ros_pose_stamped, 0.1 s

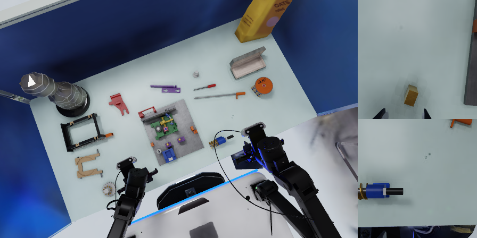R 221 -282 194, 47 -1 -88, -1 -100 0, 21. L 263 147 72, 35 -7 -94, 10 -99 11, 30. Camera 284 -35 968, 14 -6 -99, -37 -93 0
right_pose: {position: {x: 0.2213, y: -0.2821, z: 0.1942}, orientation: {x: 0.970, y: -0.005, z: 0.244, w: 0.003}}
right_gripper: {position: 0.0213}
left_pose: {position: {x: 0.2629, y: 0.1469, z: 0.0718}, orientation: {x: 0.982, y: 0.058, z: 0.174, w: 0.045}}
left_gripper: {position: 0.0298}

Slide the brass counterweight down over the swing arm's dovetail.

right_pose: {position: {x: 0.2214, y: -0.2821, z: 0.1943}, orientation: {x: 0.970, y: -0.005, z: 0.244, w: 0.004}}
right_gripper: {position: 0.0209}
left_pose: {position: {x: 0.2657, y: 0.1449, z: 0.0717}, orientation: {x: 0.979, y: -0.045, z: 0.185, w: 0.072}}
left_gripper: {position: 0.0299}
